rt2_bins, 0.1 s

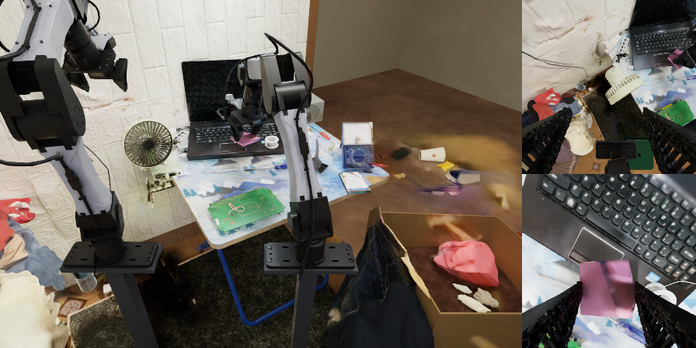R 461 -60 78, 16 19 -97, 64 -77 -5, 70. L 275 270 317, 47 0 -88, 0 -100 0, 94. Camera -518 -122 625, 81 1 -59, 1 -100 0

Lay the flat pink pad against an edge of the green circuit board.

0 120 124 128 128 128 114 76 128 128 128 128 128 128 0
